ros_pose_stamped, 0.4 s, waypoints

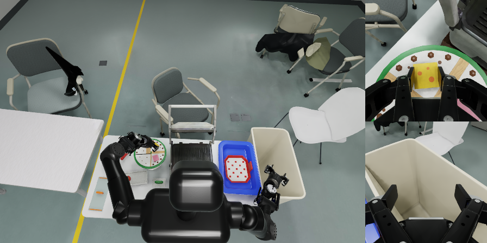R 374 -610 151, 72 -54 -44, -60 -80 -1, 87. L 478 225 170, 31 -33 -89, -73 -68 0, 40. Camera -135 25 1423, 55 2 -84, 7 -100 2
right_pose: {position: {x: 0.3742, y: -0.6096, z: 0.1506}, orientation: {x: 0.803, y: -0.272, z: 0.503, w: 0.166}}
right_gripper: {position: 0.0866}
left_pose: {position: {x: 0.4776, y: 0.2247, z: 0.1697}, orientation: {x: 0.892, y: -0.389, z: 0.213, w: 0.091}}
left_gripper: {position: 0.0400}

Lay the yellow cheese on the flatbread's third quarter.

right_pose: {position: {x: 0.3745, y: -0.6099, z: 0.1505}, orientation: {x: 0.803, y: -0.273, z: 0.503, w: 0.166}}
right_gripper: {position: 0.0874}
left_pose: {position: {x: 0.4773, y: 0.2230, z: 0.1633}, orientation: {x: 0.891, y: -0.389, z: 0.215, w: 0.095}}
left_gripper: {position: 0.0543}
